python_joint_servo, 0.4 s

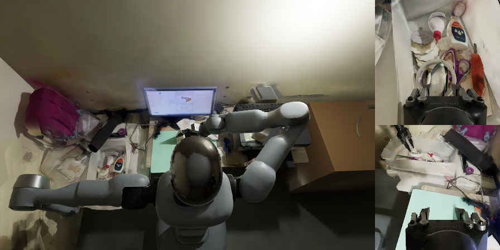R joints 37 51 -92 121 67 -20 -12, 335 68 297, 5 67 -74, 99 8 14, 55. L joints 54 15 73 -96 -81 -29 10, 138 575 77, 48 -11 -87, -23 -97 0, 45. Camera -149 26 1406, 47 -2 -88, -4 -100 0
right.servo_j([0.642, 0.898, -1.613, 2.105, 1.178, -0.347, -0.212])
right.gripper.move(0.055)
left.servo_j([0.943, 0.270, 1.280, -1.675, -1.412, -0.512, 0.177])
left.gripper.move(0.045)

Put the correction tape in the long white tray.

right.gripper.move(0.056)
left.servo_j([0.942, 0.299, 1.274, -1.695, -1.417, -0.509, 0.199])
left.gripper.move(0.046)
